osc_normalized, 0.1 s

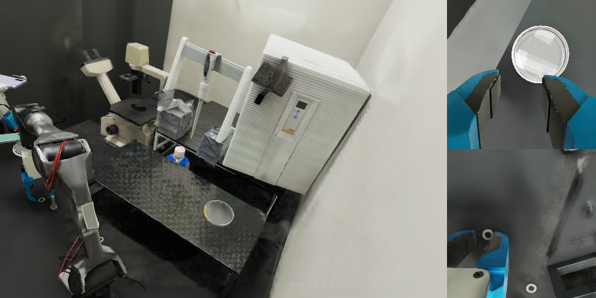R 155 115 25, 2 7 -100, 89 -45 -1, 26. L 250 382 97, 27 13 -95, 39 -92 -1, 44. Camera -242 -525 782, 82 19 -54, 38 -88 27

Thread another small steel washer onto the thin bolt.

[0.004, 0.001, -0.002, 0.000, 0.000, 0.000, 0.65, 0.000, 0.000, 0.000, 0.000, 0.000, 0.000, 0.44]
